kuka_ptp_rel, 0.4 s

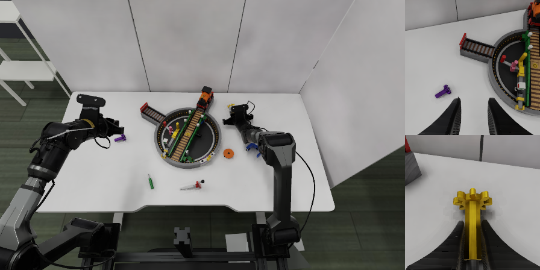R joints 8 138 -74 -8 -30 4, 568 -204 14, 86 22 -46, 24 -97 0, 14. L joints -12 62 -62 0 50 0, 305 245 302, 65 -15 -74, -20 -98 2, 23. Camera -106 -36 939, 51 -2 -86, 1 -100 3

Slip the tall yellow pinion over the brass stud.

R: PTP_REL {A1 -0.54, A2 -6.27, A3 4.33, A4 -1.32, A5 3.38, A6 -0.01}
R: GRIP(0.0)
L: PTP_REL {A1 -3.03, A2 3.99, A3 -2.06, A4 -3.33, A5 2.01, A6 0.51}
L: GRIP(59.4)
